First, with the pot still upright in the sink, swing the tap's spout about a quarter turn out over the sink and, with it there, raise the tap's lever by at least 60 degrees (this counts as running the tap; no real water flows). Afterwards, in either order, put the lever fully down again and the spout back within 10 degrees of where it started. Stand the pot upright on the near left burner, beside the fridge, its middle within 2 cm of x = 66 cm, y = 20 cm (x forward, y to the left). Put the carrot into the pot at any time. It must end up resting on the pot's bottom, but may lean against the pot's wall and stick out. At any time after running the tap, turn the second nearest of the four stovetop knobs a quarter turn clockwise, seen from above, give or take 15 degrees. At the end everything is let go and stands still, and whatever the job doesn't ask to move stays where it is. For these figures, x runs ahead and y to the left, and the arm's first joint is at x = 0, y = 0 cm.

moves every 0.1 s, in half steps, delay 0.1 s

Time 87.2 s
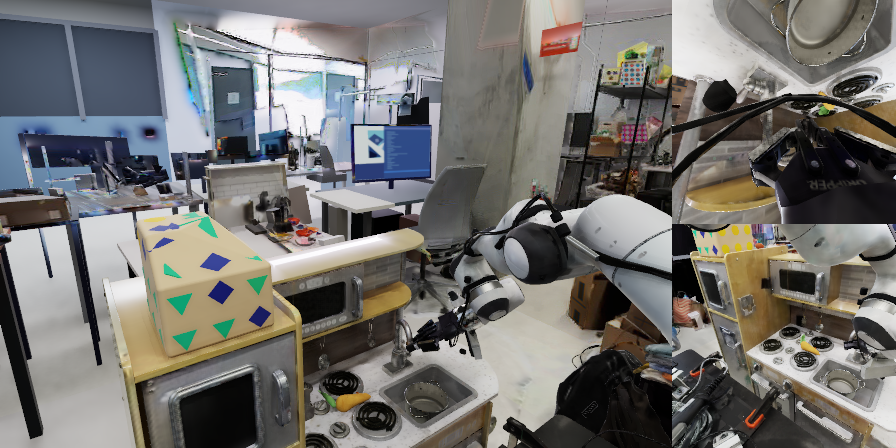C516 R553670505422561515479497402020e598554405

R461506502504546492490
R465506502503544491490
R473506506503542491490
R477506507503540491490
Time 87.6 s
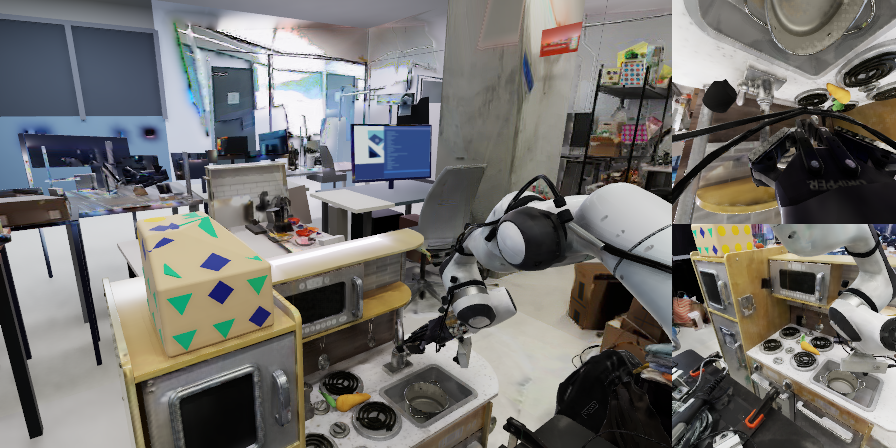C516 R546671505427561531458497409020e593549402

R481504508504538492490
R485504507504536492490
R495504504504526492490
R499504504504522492490
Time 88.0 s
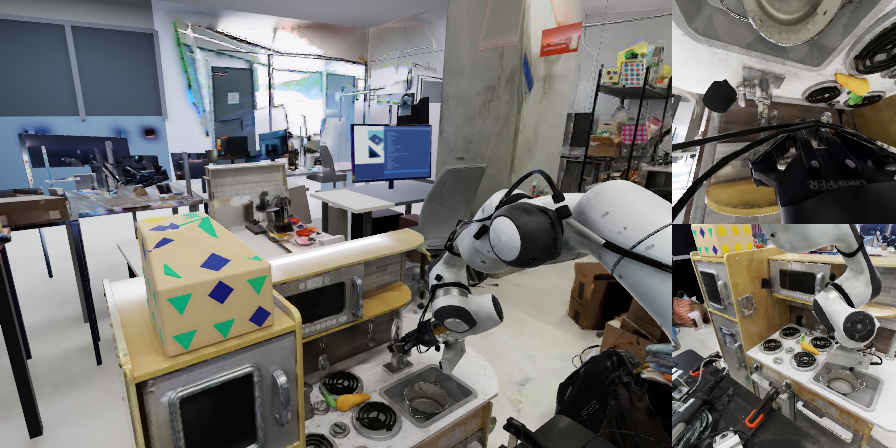C516 R541671507435561545441497420020e589547400

R499504504502520493490
R497504505502520493490
R495504506502522493490
R494504506502522493490
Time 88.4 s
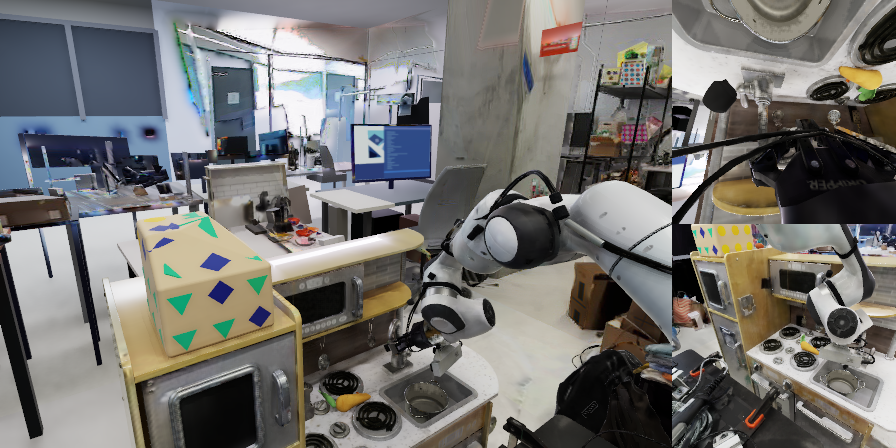C516 R539671508441561552432497427020e587548400

R494504506501520491490
R499504503500514492490
R503504501500506494490
R506504498500502494490
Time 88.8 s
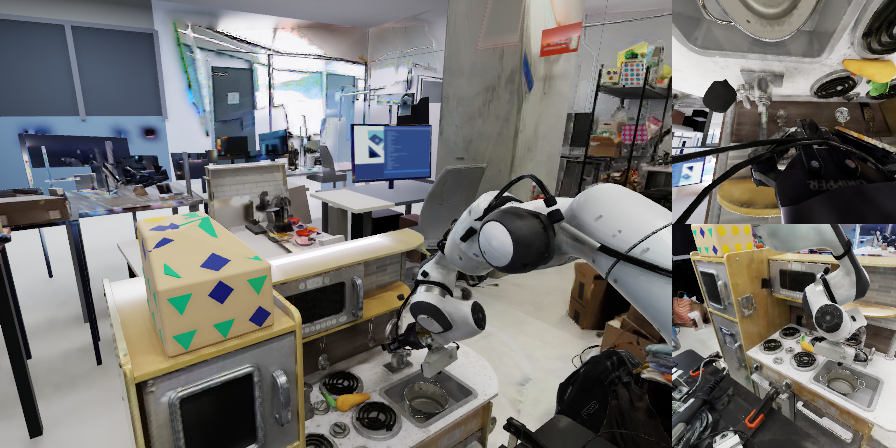C516 R537671509447562558425498434020e584549399

R506504498502500493490
R506504498502500493490
R506504498502500493490
R508504498502500493490
